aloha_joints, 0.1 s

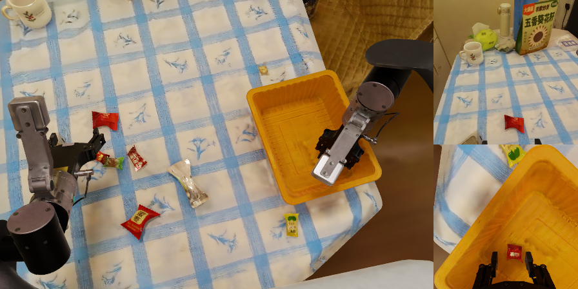R joints 89 57 -121 -96 5 -5 59, 344 -266 49, -13 13 -98, 77 63 -2, 41. L joints 6 18 1 -124 -26 60 9, 474 227 175, 82 -11 -56, -13 -99 0, 71. Camera 119 53 861, 37 -10 -92, -27 -96 0
[0.102, 0.312, 0.013, -2.162, -0.452, 1.048, 0.163, 1.00, 1.556, 0.998, -2.107, -1.674, 0.092, -0.091, 1.038, 0.58]

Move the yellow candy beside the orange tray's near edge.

[0.102, 0.312, 0.013, -2.162, -0.452, 1.048, 0.163, 1.00, 1.678, 1.058, -2.071, -1.795, 0.111, -0.067, 1.158, 0.63]
